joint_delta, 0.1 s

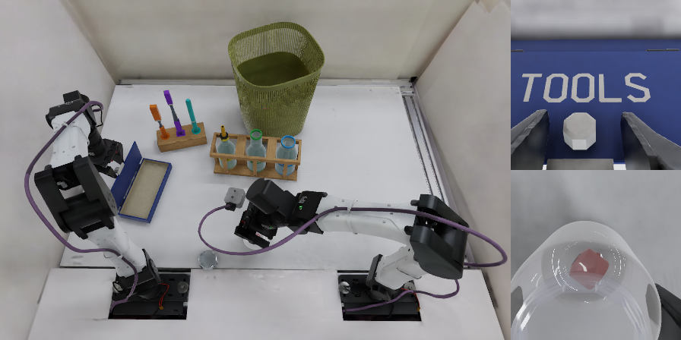R joints 65 85 53 -20 -5 -7, 141 26 86, 17 59 -79, 96 -28 0, 71. L joints 23 103 88 -68 -8 -54, 312 432 119, 3 16 -99, 98 -21 0, 40. Camera -167 14 940, 50 1 -87, 0 -100 -1

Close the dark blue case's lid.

R500500500500500500495 L495490483506498500501
